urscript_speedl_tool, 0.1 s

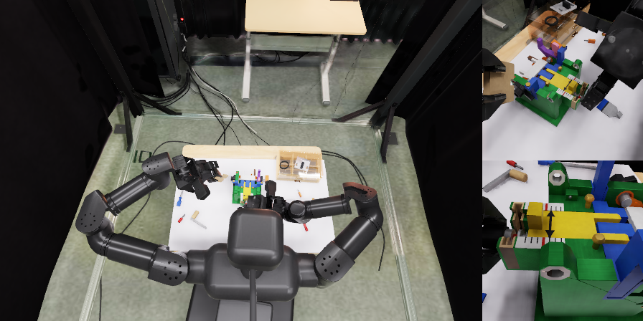R 36 1262 388, -61 76 20, 77 63 -4, 23. L -96 1082 481, 57 81 18, -71 59 -38, 23. Camera 1337, 1 89 46, 100 -1 0

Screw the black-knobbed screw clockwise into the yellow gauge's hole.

speedl(in_tool([0.001, -0.001, 0.004, 0.65, 0.00, 0.11]), a=5) # right
rq_move(255) # right
speedl(in_tool([0.000, 0.000, 0.000, 0.00, 0.00, 0.00]), a=5) # left
rq_move(255) # left
